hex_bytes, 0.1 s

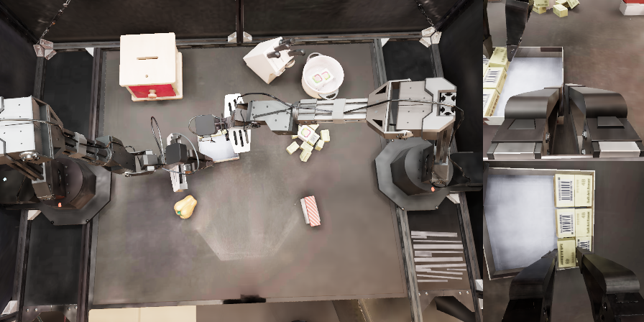R -39 889 289, -33 94 14, -17 -20 96, 19. L -88 890 196, 90 42 14, 15 -1 -99, 1. Camera 917, 0 98 22, 100 0 0

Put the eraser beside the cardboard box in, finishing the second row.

8088018047FD8148096D6800800800800800800FFF
